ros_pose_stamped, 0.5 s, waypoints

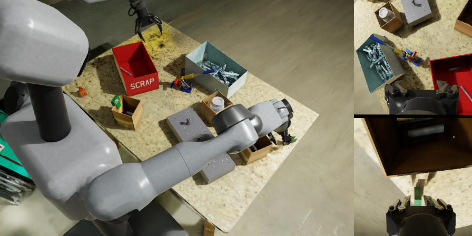R 773 -372 35, 44 -24 -87, 47 88 0, 36. L 622 362 294, 21 -20 -96, -81 51 -28, 88. Camera -48 -480 1045, 43 44 -79, 71 -70 0
right_pose: {position: {x: 0.7726, y: -0.3718, z: 0.0348}, orientation: {x: 0.234, y: 0.937, z: -0.064, w: 0.250}}
right_gripper: {position: 0.0361}
left_pose: {position: {x: 0.6217, y: 0.3624, z: 0.2936}, orientation: {x: -0.475, y: 0.868, z: -0.140, w: 0.042}}
left_gripper: {position: 0.0884}

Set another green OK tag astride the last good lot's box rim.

right_pose: {position: {x: 0.7799, y: -0.3739, z: 0.0247}, orientation: {x: 0.238, y: 0.936, z: -0.065, w: 0.250}}
right_gripper: {position: 0.0000}
left_pose: {position: {x: 0.6215, y: 0.3623, z: 0.2933}, orientation: {x: -0.475, y: 0.868, z: -0.140, w: 0.042}}
left_gripper: {position: 0.0894}
